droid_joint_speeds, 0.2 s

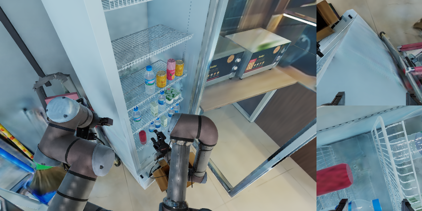R joints 80 -33 137 -284 -48 109, 505 19 766, 85 53 0, 17 -26 95, 77. L joints 71 -126 111 -102 -81 -15, 373 268 1071, 48 1 -88, 2 100 2, 87. Camera -71 -9 1666, 68 -1 -73, -2 -100 -1

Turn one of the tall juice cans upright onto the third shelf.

[0.26, 0.47, -0.25, -0.23, -0.28, 1.79, 0.12, 0.00, 0.00, 0.00, 0.00, 0.00, 0.00, 0.00]
